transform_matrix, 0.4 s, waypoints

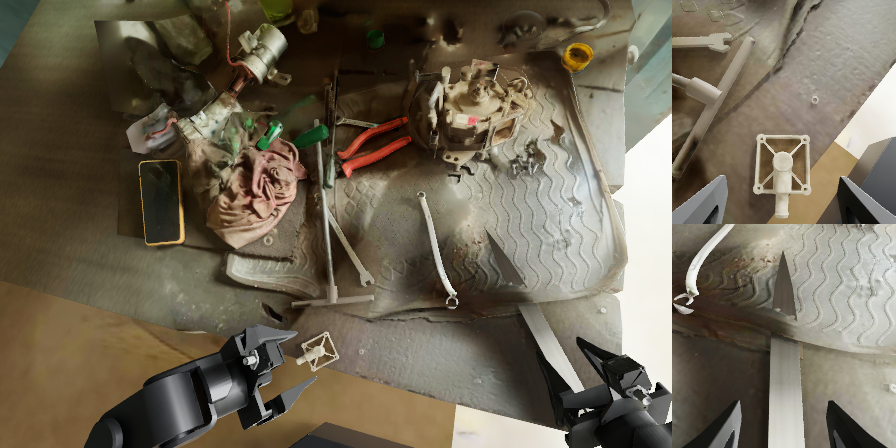R 496 -191 43, 70 42 -58, 52 -86 0, 50. L 418 139 53, 43 -53 -73, -78 -62 -1, 63. Camera 455 -18 574, 29 26 -92, 21 -96 -20
right matrix: 0.493 0.516 0.701 0.496 0.301 -0.857 0.420 -0.191 0.817 0.004 -0.577 0.043; gripper: 0.050
left matrix: 0.451 -0.781 0.432 0.418 -0.571 -0.625 -0.532 0.139 0.685 -0.007 -0.728 0.053; gripper: 0.063

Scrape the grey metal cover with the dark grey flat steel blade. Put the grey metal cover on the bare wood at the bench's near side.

right matrix: 0.491 0.527 0.694 0.500 0.312 -0.850 0.425 -0.190 0.813 0.009 -0.582 0.023
left matrix: 0.453 -0.789 0.415 0.434 -0.584 -0.614 -0.531 0.127 0.674 -0.002 -0.739 0.028
